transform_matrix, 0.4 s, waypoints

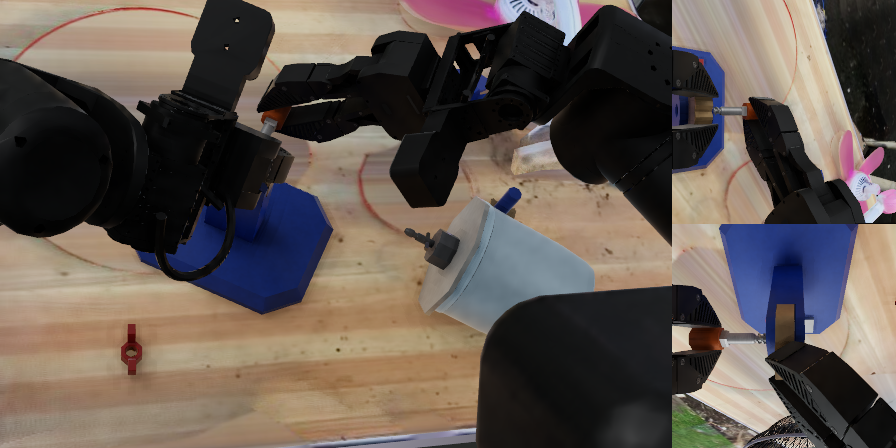R 552 5 114, 36 62 -70, 35 61 72, 21. L 481 48 149, 55 -34 -76, -50 -86 2, 26. Camera 4 201 850, 48 -26 -84, -16 -96 21
right matrix: -0.866 0.350 0.356 0.552 0.499 0.605 0.620 0.005 0.002 0.715 -0.699 0.114; gripper: 0.021
left matrix: 0.666 -0.504 0.551 0.481 -0.375 -0.864 -0.337 0.048 0.645 0.018 -0.764 0.149; gripper: 0.026

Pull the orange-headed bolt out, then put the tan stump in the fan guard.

right matrix: -0.867 0.351 0.355 0.571 0.499 0.608 0.618 -0.005 0.001 0.713 -0.702 0.114; gripper: 0.010
left matrix: 0.669 -0.504 0.546 0.480 -0.378 -0.864 -0.333 0.049 0.640 0.017 -0.768 0.147; gripper: 0.015
